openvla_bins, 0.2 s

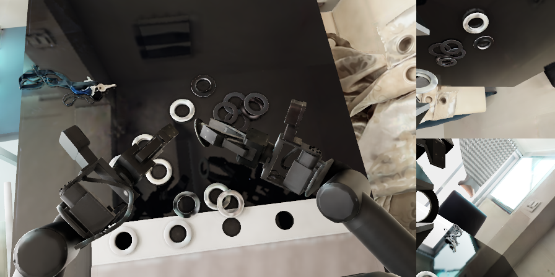R 6 -20 730, -91 -40 13, 27 -31 91, 42. L -88 0 710, 55 -55 63, 45 -43 -78, 79. Camera 843, 0 -33 -94

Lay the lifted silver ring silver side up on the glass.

142 129 111 111 86 153 72 153 122 119 124 172 102 192
